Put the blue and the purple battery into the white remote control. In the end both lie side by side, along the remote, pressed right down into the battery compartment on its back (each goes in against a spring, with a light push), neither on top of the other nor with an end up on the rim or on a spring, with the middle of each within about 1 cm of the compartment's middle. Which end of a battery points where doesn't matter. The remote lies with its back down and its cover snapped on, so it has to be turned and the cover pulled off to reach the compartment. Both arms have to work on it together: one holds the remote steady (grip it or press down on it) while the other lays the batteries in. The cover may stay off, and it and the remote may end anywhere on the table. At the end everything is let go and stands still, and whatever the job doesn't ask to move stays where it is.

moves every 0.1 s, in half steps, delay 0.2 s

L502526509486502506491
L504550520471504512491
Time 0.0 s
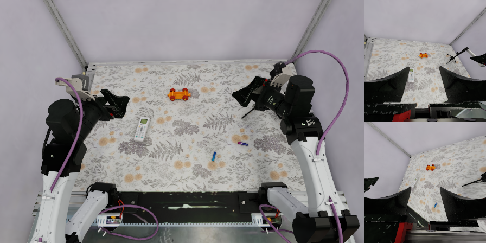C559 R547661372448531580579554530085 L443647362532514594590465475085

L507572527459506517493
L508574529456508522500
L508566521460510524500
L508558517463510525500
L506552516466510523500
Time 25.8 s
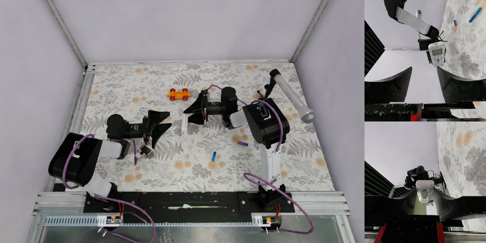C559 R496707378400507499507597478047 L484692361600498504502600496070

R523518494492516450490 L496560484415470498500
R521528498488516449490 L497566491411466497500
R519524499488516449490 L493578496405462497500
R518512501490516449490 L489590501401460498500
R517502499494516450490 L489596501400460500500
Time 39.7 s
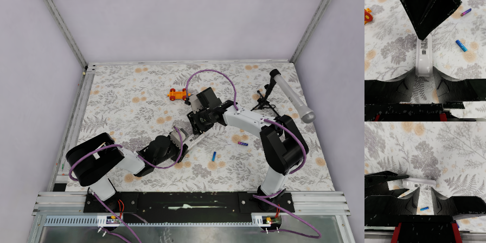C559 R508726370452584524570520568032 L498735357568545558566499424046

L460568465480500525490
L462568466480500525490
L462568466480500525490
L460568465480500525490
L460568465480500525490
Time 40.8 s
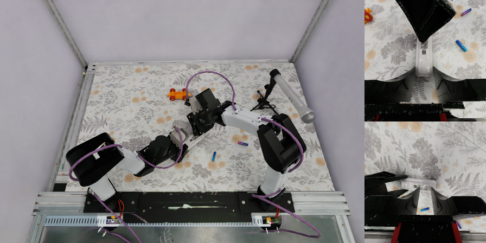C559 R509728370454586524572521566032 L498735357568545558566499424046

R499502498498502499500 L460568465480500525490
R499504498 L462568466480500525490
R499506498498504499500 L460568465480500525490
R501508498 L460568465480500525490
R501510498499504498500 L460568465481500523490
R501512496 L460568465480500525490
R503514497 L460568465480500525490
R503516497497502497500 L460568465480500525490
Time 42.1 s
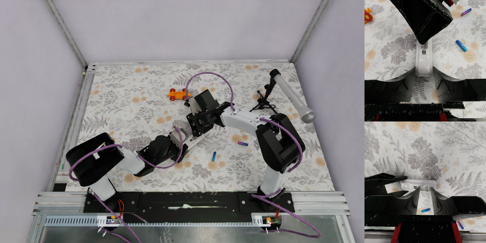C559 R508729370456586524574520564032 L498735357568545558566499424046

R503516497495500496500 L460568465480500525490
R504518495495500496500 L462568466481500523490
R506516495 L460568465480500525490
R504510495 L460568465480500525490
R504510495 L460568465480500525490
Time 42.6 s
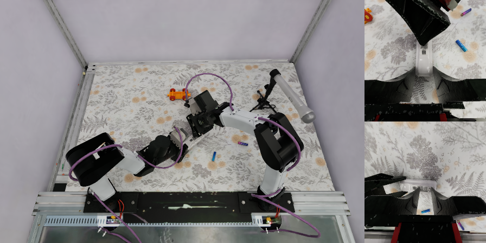C559 R508731370456587524574520564032 L498735357568545558566499424046

R504510495 L460568465480500525490
R504510495 L462568466481500523490
R504510495 L460568465481500523490
R504510495 L460568465480500525490
R504510495 L460568465480500525490
R503510497 L460568465480500525490
R503510497 L462568466481500523490
R499508489494498500500 L460568465481500523490
R496508484493498502500 L460568465480500525490
R492508479491496503500 L460568465481500523490
R487508473490494505500 L460568465481500523490
R484506468488494507500 L460568465481500523490
R480506463487492509500 L460568465480500525490
R476506460485492508500 L460568465481500523490
R474504455485490510500 L460568465481500523490
R473500457485490510500 L460568465480500525490
R473496457485490510500 L460568465480500525490
R473492457486490511500 L460568465481500523490
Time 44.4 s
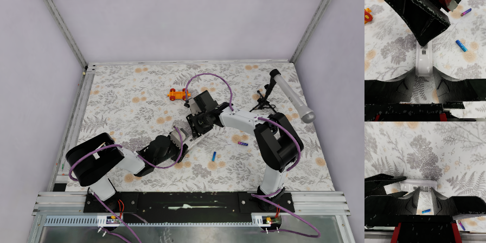C559 R508731369456587523575521563032 L498735357568545558566499424046

R473490459486490511500 L460568465481500523490
R473486459486490511500 L460568465480500525490
R473482459486490511500 L460568465481500523490
R473478459486490511500 L460568465481500523490
R473474459486490511500 L460568465481500523490
R470472460486490512500 L460568465481500523490
R470468460486490512500 L460568465481500523490
R470464460488490513500 L460568465481500523490
R470460460488490513500 L460568465481500523490
R470458462488490513500 L460568465481500523490
R470456462488490511500 L462568466481500523490
R472456462488490511500 L460568465481500523490
R472456462490490512500 L460568465481500523490
R477460464491492510500 L460568465481500523490
R484462464493492510500 L460568465480500525490
R489464466495494509500 L460568465481500523490
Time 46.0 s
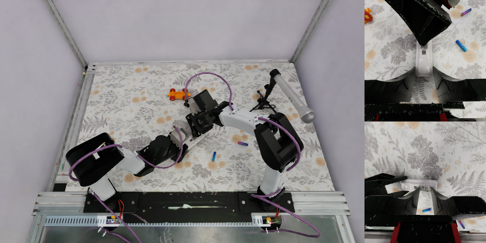C559 R508730369457587523575521563033 L498735357568545558566499424046

R495464467496494507500 L460568465481500523490
R498466464496496507500 L460568465481500523490
R503470463496496505500 L460568465481500523490
R505476462496496505500 L460568465480500525490
R507480462496496505500 L460568465481500523490
R504480466496496505500 L460568465481500523490
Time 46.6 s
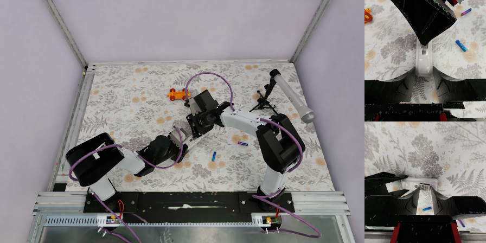C559 R508729368457587523575520563033 L498735357568545558566499424046

R501478469496496505500 L460568465480500525490
R495476474496496505500 L462568466481500523490
R495474475498496506500 L460568465480500525490
R495474475498496506500 L460568465481500523490
R495474475498496506500 L460568465481500523490
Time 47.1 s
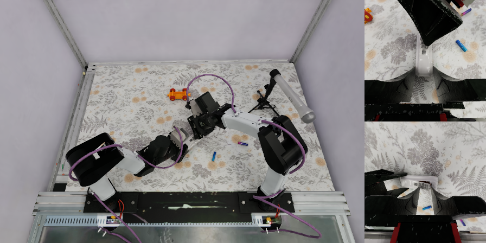C559 R510729367457587523575520563033 L498735357568545558566499424046

R494474477496496507500 L460568465481500523490
R494474477496496507500 L460568465481500523490
R494476479496496507500 L460568465480500525490
R492480483498496508500 L460568465481500523490
R491480487498496508500 L460568465481500523490
R489480488500496508500 L460568465481500523490
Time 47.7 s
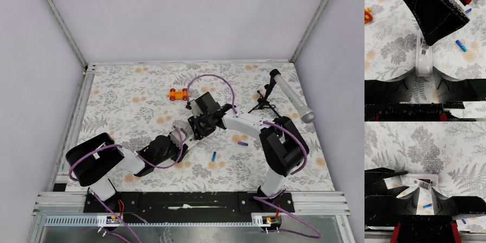C559 R510729365458588523575520563033 L498735357568545558566499424046

R488478490500496508500 L460568465481500523490
R488478490500496508500 L460568465481500523490
R488478490500496508500 L460568465481500523490
R488478492500496508500 L460568465480500525490
R488478492502496509500 L460568465481500523490
R487478494502496509500 L460568465481500523490
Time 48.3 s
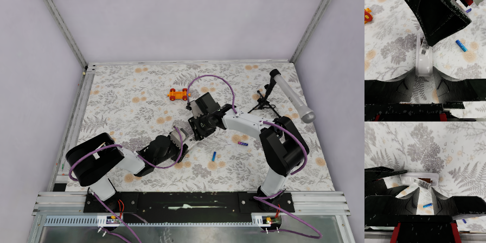C559 R511729365459588522575520563033 L498735357568545558566499424046

R487478494502496509500 L460568465481500523490
R487478494502496509500 L460568465481500523490
R487478494502496509500 L460568465481500523490
R487478494502496509500 L460568465481500523490
R487478494502496509500 L460568465481500523490
R489484495500496508500 L460568465480500525490
R496492501 L460568465481500523490
R504500507 L460568465481500523490
R507502511 L460568465481500523490
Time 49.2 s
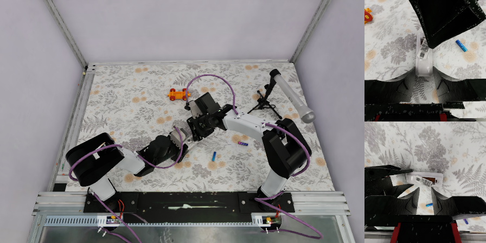C559 R508726363454587520573523565033 L498735357568545558566499424046

R509502511 L460568465480500525490
R509502511 L460568465481500523490
R509494513504506499506 L460568465481500523490
R508486515504510501506 L460568465481500523490
R508488515500524500505 L460568465481500523490
R508490515494538500500 L460568465481500523490
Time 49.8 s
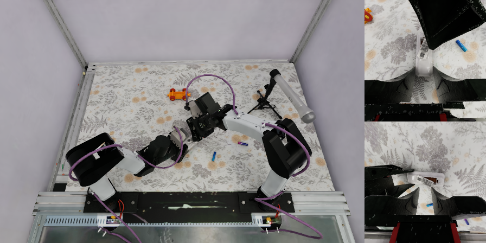C559 R508726362453586520572525565036 L498735357568545558566499424046

R510498515488550499500 L460568465480500525490
R514502517487556496500 L460568465481500523490
R515504519485560494500 L460568465481500523490
R517504522485562494500 L460568465481500523490
R516502524485562494500 L460568465480500525490
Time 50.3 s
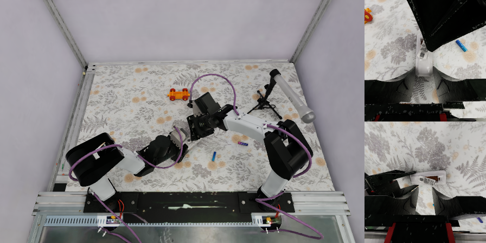C559 R507724361455586522582531548038 L498735357568545558566499424046

R515502525485564494500 L460568465481500523490
R512500529486564492500 L460568465481500523490
R510500530486564492500 L460568465481500523490
R510502530486564492500 L460568465481500523490
R512510529484564491500 L460568465481500523490
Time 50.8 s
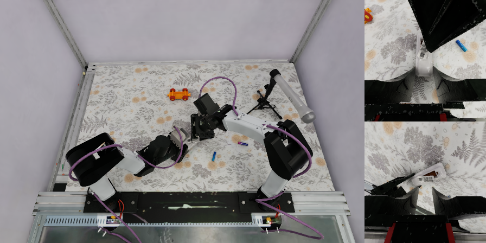C559 R507724360462590524592535515038 L498735357568545558566499424046

R515516525482564490500 L460568465480500525490
R515514527484564489500 L460568465481500523490
R515512527484564489500 L460568465481500523490
R515510527484562489500 L460568465481500523490
R517512526484562489500 L460568465481500523490
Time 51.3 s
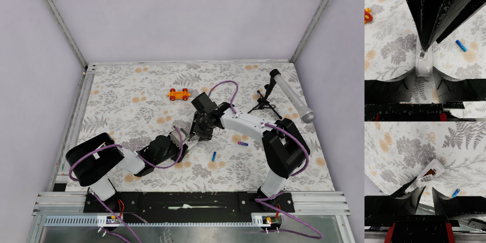C559 R507724361470593523592535480038 L498735357568545558566499424046

R517514526483562489500 L460568465481500523490
R520516525483564489500 L460568465481500523490
R518516524483564489500 L460568465481500523490
R520514523483562487500 L460568465481500523490
R520514523483562487500 L460568465481500523490
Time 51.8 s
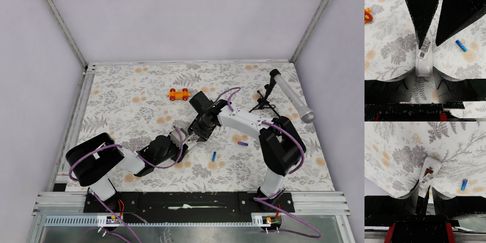C559 R506724361477595520579530447038 L498735357568545558566499424046

R520514523481562486500 L460568465481500523490
R521516521481562486500 L460568465481500523490
R522518519481562486500 L460568465481500523490
R524518518481562486500 L460568465480500525490
R524520518484548485500 L460568465481500523490
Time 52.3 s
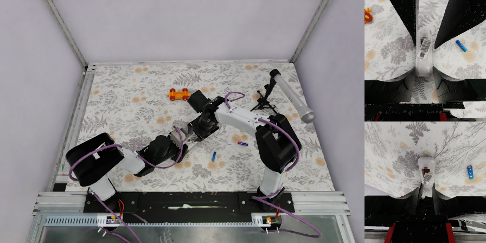C559 R506724362483598514557522421038 L498735357568545558566499424046

R523522515488536486500 L460568465481500523490
R523522515492522485500 L460568465481500523490
R521518514496514486500 L460568465481500523490
R521516514498508487500 L460568465481500523490
R518514516498506487500 L460568465481500523490
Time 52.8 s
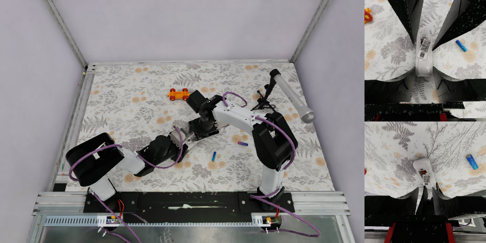C559 R506725363487599509539514409038 L498735357568545558566499424046

R518514516500504487500 L460568465481500523490
R518514516500504487500 L460568465481500523490
R520514516500504487500 L460568465481500523490
R520514516500504487500 L460568465481500523490
R521514514500504487500 L460568465481500523490
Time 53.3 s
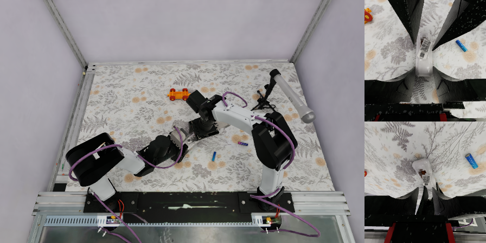C559 R506725363487599509537513408038 L498735357568545558566499424046

R519514514500504487500 L460568465481500523490
R519514514500504487500 L462568466481500523490
R520514516500504487500 L460568465481500523490
R520514516500504487500 L460568465481500523490
R521514514500502487500 L460568465481500523490
R519514514500502487500 L460568465481500523490
R519514514500502487500 L460568465481500523490
R519514514500502487500 L460568465481500523490
R520514516500504487500 L460568465481500523490
R520514516500504487500 L460568465481500523490
R519514514499502489500 L460568465481500523490
R517510511501502490500 L462568466481500523490
R517510513501502490500 L462566466481500523490
R517510513501502490500 L462566466481500523490
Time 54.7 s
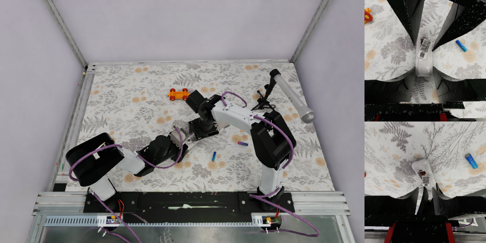C559 R506726363488599508537512408038 L498735357568545558566499424046

R517510513501502490500 L462566466481500523490
R517508513503502490500 L462566468482500524490
R519512512501502490500 L462564468482500524490
R522516511501502490500 L462564468482500524490
R524518509499502489500 L462564468482500524490
R526520510497502489500 L462564468482500524490
R527522508497502489500 L462564468482500524490
R525524507497502489500 L461564470482500524490
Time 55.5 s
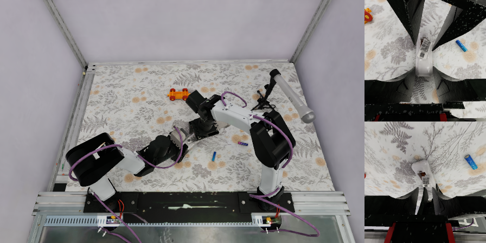C559 R507727363489599508537511408038 L498735357568545558566499424046

R522522504497500489500 L461564470482500524490
R522524504497500489500 L461564470482500524490
R522524504497500489500 L462564468482500524490
R522524504497500489500 L462564468482500524490
R522524504497500489500 L462564468482500524490
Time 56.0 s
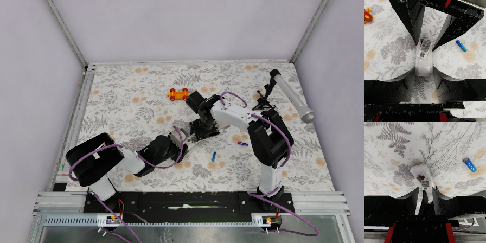C559 R507729363491599506536509407038 L498735357568545558566499424046

R522524504497500489500 L461564470482500524490
R522520504499500489500 L461564470482500524490
R519516506499500489500 L462564468482500524490
R519512506500500492500 L462564468482500524490
R519512506500500492500 L462564468482500524490
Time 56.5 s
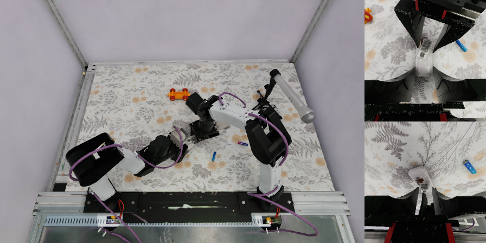C559 R508731362493600504536506407038 L498735357568545558566499424046

R519512506500500492500 L461564470482500524490
R519512506500500492500 L462564468482500524490
R519512506500500492500 L462564468482500524490
R519512506500500492500 L462564468482500524490
R519512506500500492500 L461564470482500524490
R517510505500500492500 L461564470482500524490
R514508502500500494500 L462564468482500524490
R509506498 L462564468482500524490
R505502497 L462564468482500524490
R505502497 L461564470482500524490
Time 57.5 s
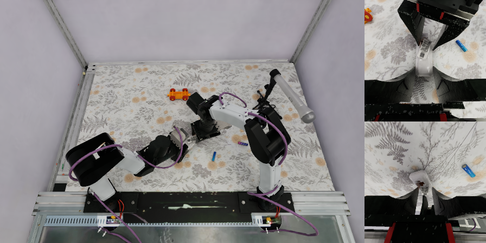C559 R510732364495600505536506407038 L498735357568545558566499424046

R505502497 L461564470482500524490
R505502497 L462564468482500524490
R505502497 L462564468482500524490
R505502497 L462564468482500524490
R503502497 L461564470482500524490
R503502497 L461564470482500524490
L462564468482500524490
L462564468482500524490
L462564468482500524490
L461564470482500524490
L462564468482500524490
R501502498498500499495 L462564468482500524490
R501502498498500499495 L462564468482500524490
R501502498498500499494 L461564470482500524490
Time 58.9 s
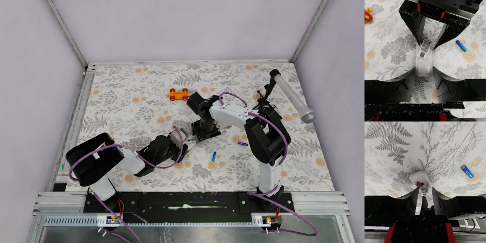C559 R510732364496600504536506407038 L498735357568545558566499424046

R501500498500500500494 L461564470482500524490
R498500499500500500495 L462564468482500524490
R498500499500500500494 L462564468482500524490
R498500499500500500494 L462564468482500524490
R498500499500500500495 L461564470482500524490
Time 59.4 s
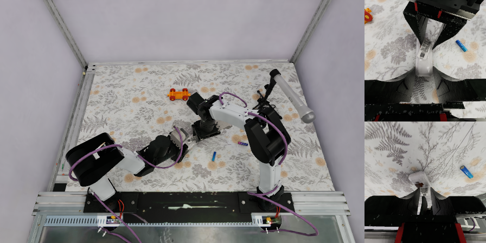C559 R510733363497600504536505407028 L498735357568545558566499424046

R498500499500500500494 L462564468482500524490
R498500499500500500494 L462564468482500524490
R498500499500500500495 L462564468482500524490
R498500499500500500495 L461564470482500524490
R498500499500500500507 L461564470482500524490
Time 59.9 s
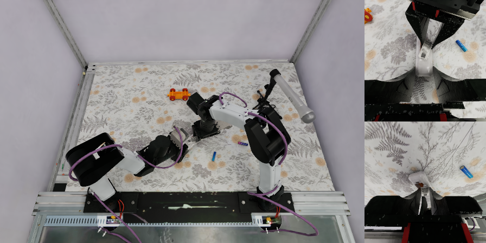C559 R510733363497600504536505407023 L498735357568545558566499424046

L461564470482500524490
L462564468482500524490
L462564468482500524490
L462564468482500524490
L462564468482500524490
L462564468482500524490
L462564468482500524490
L461564470482500524490
L461564470482500524490
L461564470482500524490
L462564468482500524490
L462564468482500524490
L462564468482500524490
L462564468482500524490
L462564468482500524490
R501490502 L462564468482500524490
R503480503 L461564470482500524490
R505470504 L461564470482500524490
R504462507 L461564470482500524490
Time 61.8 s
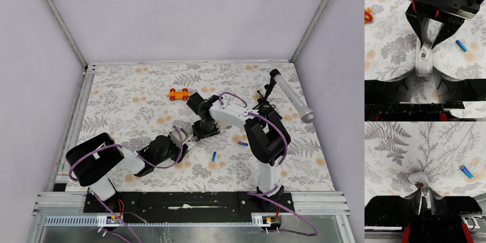C559 R511732363497600503536504407023 L498735357568545558566499424046

R503456509 L462564468482500524490
R505452510 L462564468482500524490
R510454509503498503500 L462564468482500524490
R514454508503496503500 L461564470482500524490
R526462504503484503500 L462564468482500524490
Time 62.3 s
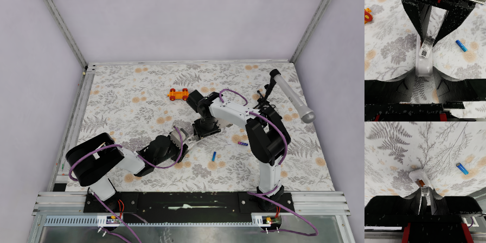C559 R511729363498600502537502407023 L498735357568545558566499424046

R536468498501472502500 L462564468482500524490
R543474494501464504500 L462564468482500524490
R549480489499458504500 L461564470482500524490
R551486484497456503500 L461564470482500524490
R550490477495454503500 L462564468482500524490
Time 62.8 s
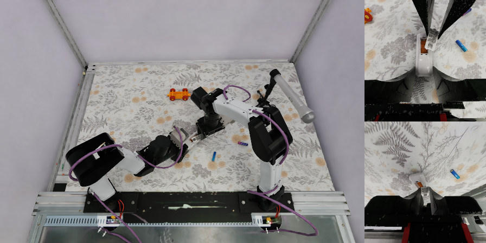C559 R516728363500600499546499411023 L498735357568545558566499424046

R537496480497462503500 L462564468482500524490
R526500483500472506500 L462564468482500524490
R512504487502482507500 L461564470482500524490
R504506495505490510500 L461564470482500524490
R496508505507496511500 L462564468482500524490
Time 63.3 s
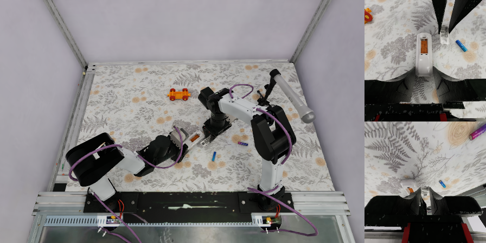C559 R525730361503600494563493423023 L498735357568545558566499424046

R493510508509498511500 L462564468482500524490
R491510510507500511500 L462564468482500524490
R493512508507500511500 L461564470482500524490
R493512508505500510500 L461564470482500524490
R494514505506500508500 L462564468482500524490
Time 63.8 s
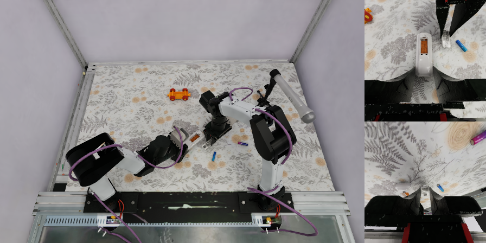C559 R525734360503600494566494425023 L498735357568545558566499424046

R494516507504500507500 L462564468482500524490
R494518505504500507500 L462564468482500524490
R494514505504500507500 L461564470482500524490
R495510503502500507500 L462564468482500524490
R495506503502500507500 L462564468482500524490
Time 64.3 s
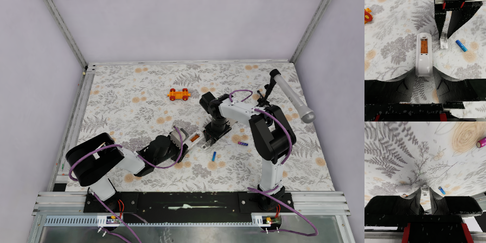C559 R525736360502600496566496425023 L498735357568545558566499424046

R495504503502500507500 L462564468482500524490
R495504503502500507500 L461564470482500524490
R496504501500500506500 L461564470482500524490
R496504501 L461564470482500524490
R496504501 L462564468482500524490
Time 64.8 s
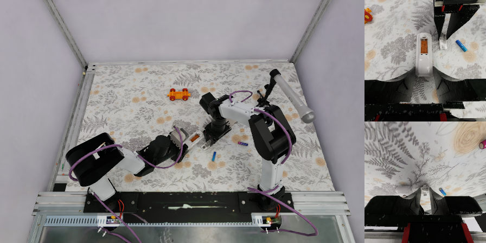C559 R525737360502600497566496425023 L498735357568545558566499424046

R496502501 L462564468482500524490
R496502501500500506500 L462564468482500524490
R496500501502500507500 L462564468482500524490
R496500501502500507500 L462564468482500524490
R496500501502500507500 L461564470482500524490
R496500501502500507500 L461564470482500524490
R498500501500500506514 L461564470482500524490
R496498501500500506510 L462564468482500524490
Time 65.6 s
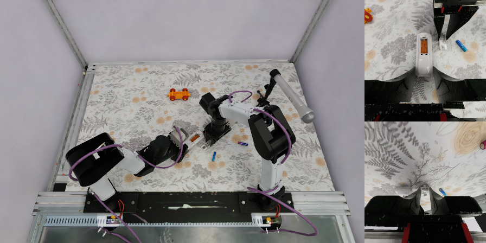C559 R525738360502600496566496425023 L498735357568545558566499424046

R496498501503500505508 L462564468482500524490
R496498501 L462564468482500524490
R496498501 L462564468482500524490
R496498501 L462564468482500524490
R496498501 L462564468482500524490
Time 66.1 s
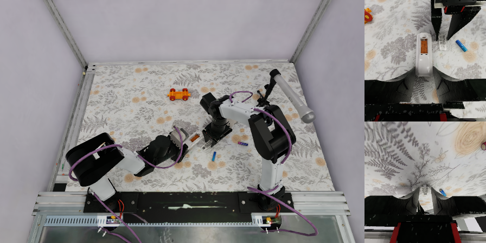C559 R525738360501600496566497425033 L498735357568545558566499424046

R498474499 L461564470482500524490
R498452499 L461564470482500524490
R498430499 L461564470482500524490
R500410500 L462564468482500524490
R510406503503508505500 L462564468482500524490
R523416500503516503500 L462564468482500524490
R548440493499530502500 L462564468482500524490
R561458491499542502500 L461564470482500524490
R570472489499550502500 L462564468482500524490
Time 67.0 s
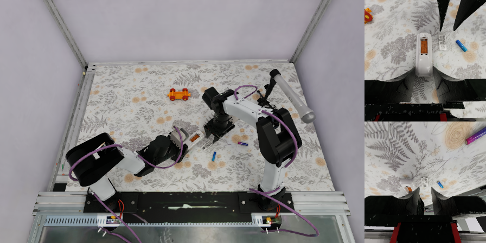C559 R527728361500600497564498423033 L498735357568545558566499424046

R576484483498554501500 L461564470482500524490
R573488486498556501500 L462564468482500524490
R570488488499556502500 L461564470482500524490
R569488491502556501500 L462564468482500524490
R569488493502556501500 L462564468482500524490
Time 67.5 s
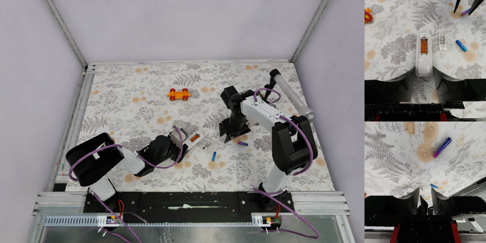C559 R541725359499600497539497408033 L498735357568545558566499424046

R568488495504556501500 L462564468482500524490
R570492496504556501500 L461564470482500524490
R570492496502556501500 L461564470482500524490
R567492499504554501500 L462564468482500524490
R548492502504540501500 L462564468482500524490
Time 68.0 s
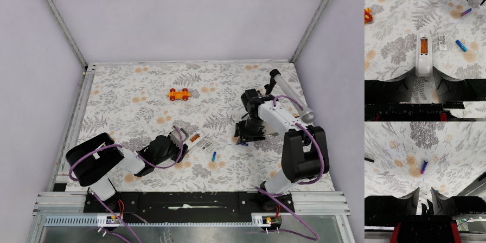C559 R555725357499600497507497400033 L498735357568545558566499424046

R540498497504536501500 L462564468482500524490
R534500500504532501500 L461564470482500524490
R527500500504528501500 L462564468482500524490
R520506504504520501500 L462564468482500524490
R509510505504512501500 L462564468482500524490
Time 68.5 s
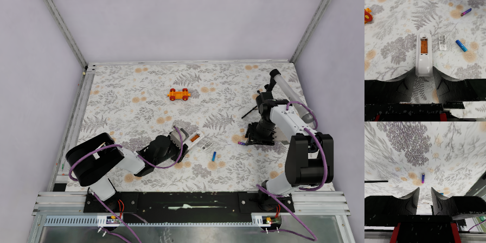C559 R565726356498600497483496402033 L498735357568545558566499424046

R505514506504508501500 L461564470482500524490
R504514507504506501500 L461564470482500524490
R502514507504506501500 L462564468482500524490
R500516506502506501500 L462564468482500524490
R501518504 L462564468482500524490
